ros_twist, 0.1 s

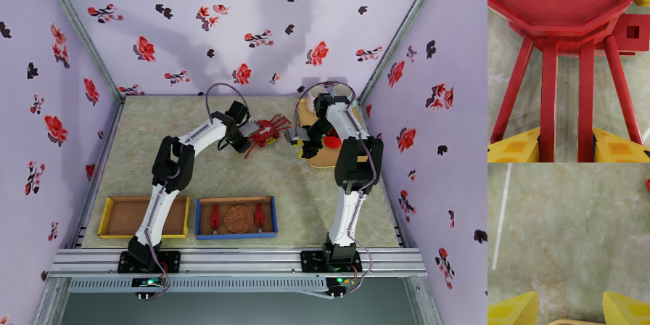R 384 -221 102, -9 41 -91, 98 19 -2, 44. L 459 -9 29, 24 -33 -91, -81 -59 0, 29. Camera -174 2 949, 51 -1 -86, -1 -100 1

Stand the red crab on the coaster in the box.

right_twist: {linear: {x: 0.000, y: 0.000, z: 0.000}, angular: {x: 0.00, y: 0.00, z: 0.00}}
right_gripper: {position: 0.044}
left_twist: {linear: {x: -0.090, y: 0.019, z: 0.001}, angular: {x: -0.01, y: 0.01, z: -0.33}}
left_gripper: {position: 0.019}
